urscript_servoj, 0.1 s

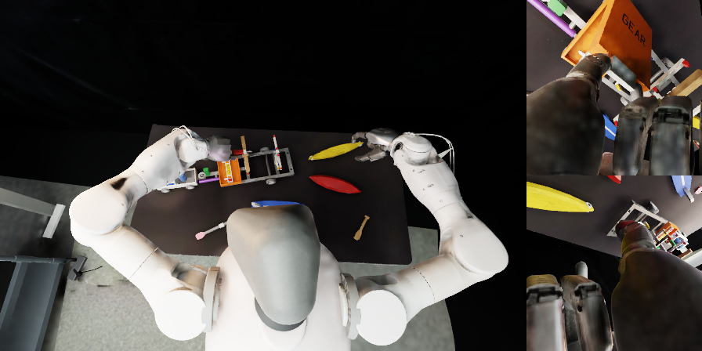R joints 112 -66 -27 82 -82 18 15, 517 -300 222, -6 36 -93, -100 -9 3, 55, tips -49 -66 196, -45 -133 200, -20 -80 98, 0 -81 92, 18 -88 81. L joints 124 -52 -47 93 -136 -21 29, 486 215 197, 40 10 -91, 22 -97 -1, 38, tips -44 74 192, -43 127 198, -16 79 100, 3 80 94, 21 85 83. Camera 67 45 1156, 34 1 -94, 4 -100 0
servoj([1.9510, -1.1550, -0.4707, 1.4265, -1.4359, 0.3190, 0.2696]) # right
rq_move(105) # right
set_thumb([-0.049, -0.066, 0.196]) # right
set_index([-0.045, -0.133, 0.200]) # right
set_middle([-0.020, -0.080, 0.098]) # right
set_ring([0.000, -0.081, 0.092]) # right
set_little([0.018, -0.088, 0.081]) # right
servoj([2.1606, -0.9099, -0.8257, 1.6227, -2.3733, -0.3600, 0.5073]) # left
rq_move(152) # left
set_thumb([-0.044, 0.074, 0.192]) # left
set_index([-0.043, 0.127, 0.198]) # left
set_middle([-0.016, 0.079, 0.100]) # left
set_ring([0.003, 0.080, 0.094]) # left
set_little([0.021, 0.085, 0.083]) # left

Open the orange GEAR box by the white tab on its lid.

rq_move(97) # right
set_thumb([-0.048, -0.066, 0.196]) # right
set_index([-0.045, -0.132, 0.200]) # right
servoj([2.2115, -0.8097, -0.9257, 1.5291, -2.3228, -0.4483, 0.4504]) # left
rq_move(164) # left
set_thumb([-0.044, 0.073, 0.192]) # left
